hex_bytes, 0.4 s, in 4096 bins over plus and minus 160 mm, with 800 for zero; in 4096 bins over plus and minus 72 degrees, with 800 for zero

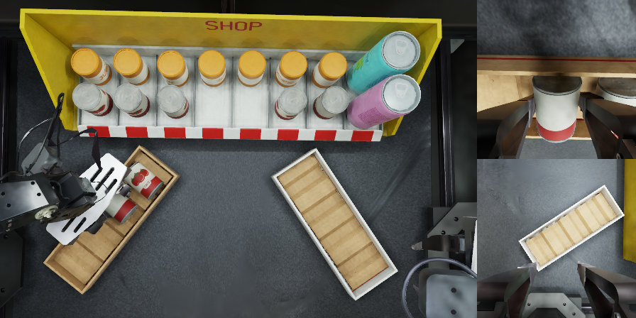R 258 492 -122, -34 94 -1, 0 1 100, 48. L -206 668 -47, 12 99 -12, 61 3 79, 40. Camera 708, 3 100 5, 100 -3 0

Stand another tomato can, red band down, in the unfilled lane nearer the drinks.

8008008008008008001F66369C940081095F996794
